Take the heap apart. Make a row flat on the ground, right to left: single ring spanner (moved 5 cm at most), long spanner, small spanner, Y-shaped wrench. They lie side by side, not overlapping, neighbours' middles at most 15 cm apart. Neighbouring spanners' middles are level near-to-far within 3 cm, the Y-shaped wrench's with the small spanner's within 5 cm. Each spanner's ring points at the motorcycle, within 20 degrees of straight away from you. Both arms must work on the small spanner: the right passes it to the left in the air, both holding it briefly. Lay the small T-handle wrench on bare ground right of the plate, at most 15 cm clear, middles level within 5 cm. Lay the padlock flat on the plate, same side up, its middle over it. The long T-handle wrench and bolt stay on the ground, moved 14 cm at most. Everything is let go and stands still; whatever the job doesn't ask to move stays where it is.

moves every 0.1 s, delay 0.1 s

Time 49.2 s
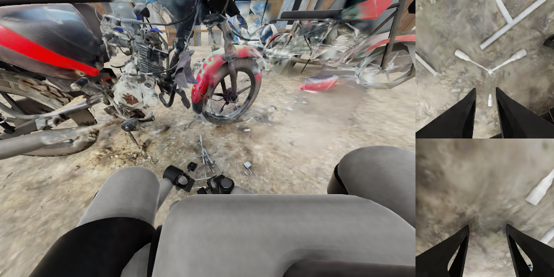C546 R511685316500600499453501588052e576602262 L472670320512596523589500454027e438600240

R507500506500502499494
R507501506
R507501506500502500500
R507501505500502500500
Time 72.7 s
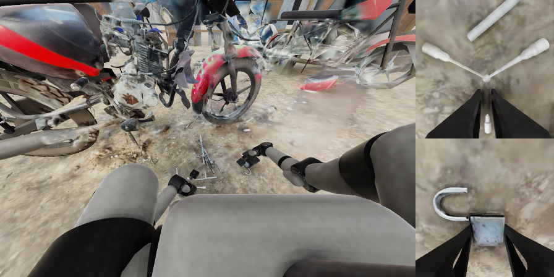C546 R571686363499600499449501586043e579583292 L474687317513597522588499452007e439601242

R501501500500500500460 L500502500500500500494
R503502499500500499460 L500501500500500500494
R502502499500500499460 L500501500500500500494
R502497499 L499497500
R503491500 L500491500
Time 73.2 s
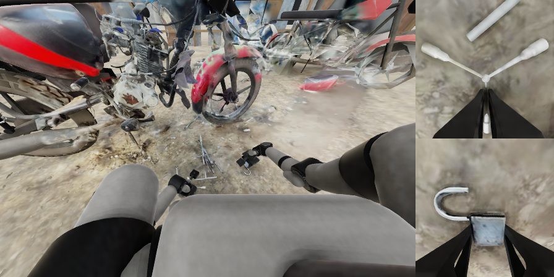C546 R571686363499600499449500586043e580583291 L474687317513597521588499452007e439600242

R505474499 L501472501
R508459499 L498458501
R509472499 L497472501
R512493498 L498493499
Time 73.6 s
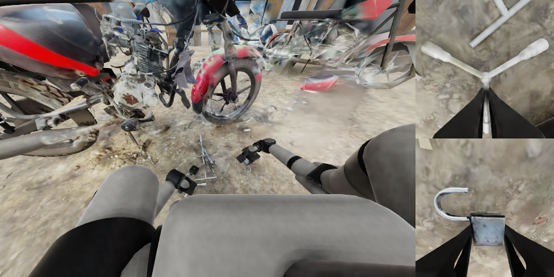C546 R569674364498600500448499585043e588582286 L475675318514596522588498452007e437599241

R508504496 L498504497
R504504496 L498503498
R503503498 L499503499
R504503498 L499502499
